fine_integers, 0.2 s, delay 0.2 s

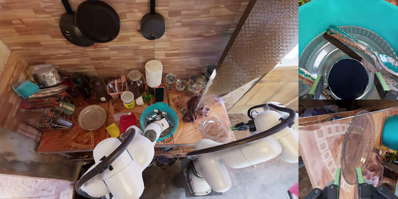R 267 -597 61, 5 82 -57, 4 57 82, 30. L 330 -39 115, 54 -20 -82, -35 -94 0, 91. Camera -91 28 1210, 49 0 -87, -5 -100 -2
26660,-59748,6106,908,27619,14422,3020,32958,-3864,11521,28519,-5072,8964,9062

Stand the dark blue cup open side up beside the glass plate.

26672,-59731,6099,901,27625,14424,3043,33045,-3752,11615,28601,-5122,8949,5092
